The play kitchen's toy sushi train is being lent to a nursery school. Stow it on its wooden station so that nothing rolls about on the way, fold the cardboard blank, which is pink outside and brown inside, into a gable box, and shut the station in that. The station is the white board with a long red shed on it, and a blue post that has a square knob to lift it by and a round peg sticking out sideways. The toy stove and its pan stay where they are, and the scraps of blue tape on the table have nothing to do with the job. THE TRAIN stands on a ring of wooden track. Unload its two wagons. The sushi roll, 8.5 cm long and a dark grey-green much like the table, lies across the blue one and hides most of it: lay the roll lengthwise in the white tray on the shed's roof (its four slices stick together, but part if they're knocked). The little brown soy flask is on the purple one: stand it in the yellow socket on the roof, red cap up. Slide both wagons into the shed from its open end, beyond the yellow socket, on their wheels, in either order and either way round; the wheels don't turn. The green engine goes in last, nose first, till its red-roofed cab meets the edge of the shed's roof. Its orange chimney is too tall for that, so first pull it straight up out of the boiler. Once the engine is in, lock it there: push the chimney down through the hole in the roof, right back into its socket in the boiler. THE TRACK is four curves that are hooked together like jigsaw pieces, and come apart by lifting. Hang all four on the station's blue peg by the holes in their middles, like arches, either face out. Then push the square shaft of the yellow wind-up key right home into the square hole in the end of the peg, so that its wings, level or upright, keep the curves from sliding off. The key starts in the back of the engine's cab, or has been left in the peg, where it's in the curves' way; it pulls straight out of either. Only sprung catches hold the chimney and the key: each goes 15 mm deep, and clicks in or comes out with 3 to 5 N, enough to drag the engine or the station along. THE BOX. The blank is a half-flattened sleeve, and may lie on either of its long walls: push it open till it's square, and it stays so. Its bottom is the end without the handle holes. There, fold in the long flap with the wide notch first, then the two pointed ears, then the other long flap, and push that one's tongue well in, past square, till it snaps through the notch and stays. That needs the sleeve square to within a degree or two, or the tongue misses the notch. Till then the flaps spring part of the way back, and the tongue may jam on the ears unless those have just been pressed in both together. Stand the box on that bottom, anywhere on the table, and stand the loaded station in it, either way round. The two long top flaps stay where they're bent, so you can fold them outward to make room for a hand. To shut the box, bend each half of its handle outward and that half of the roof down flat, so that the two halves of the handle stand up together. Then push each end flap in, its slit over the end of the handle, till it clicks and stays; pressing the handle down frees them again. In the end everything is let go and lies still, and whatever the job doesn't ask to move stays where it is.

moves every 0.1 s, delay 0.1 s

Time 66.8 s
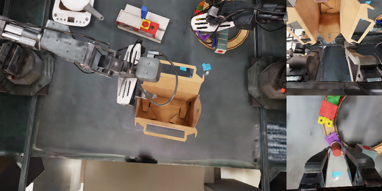C579 R561718361501598520600498506022 L513665293569571487520499598049

R494452501501498503490
R480461500501494502490
R466473499501489501490
R464484497500489501490
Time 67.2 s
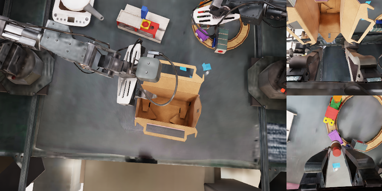C579 R558706361499598520599499510022 L513665293569571487520499598049

R461491498500489501490
R458494501500489501490
R455495501500488501490
R453494501500487502490
